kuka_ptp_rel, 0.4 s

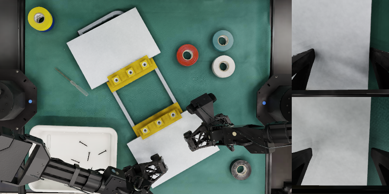R joints 16 1 47 7 30 72, -99 -176 34, -11 18 -98, 46 -86 -21, 70. L joints -29 35 -8 14 55 27, -207 -4 27, 10 -22 -97, -45 86 -24, 70. Camera 33 20 884, -2 -2 -100, 2 -100 2

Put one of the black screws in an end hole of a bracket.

R: PTP_REL {A1 -0.62, A2 -10.10, A3 -1.26, A4 -1.97, A5 11.16, A6 0.04}
R: GRIP(69.7)
L: PTP_REL {A1 -0.81, A2 -5.69, A3 -0.03, A4 -0.97, A5 5.77, A6 1.04}
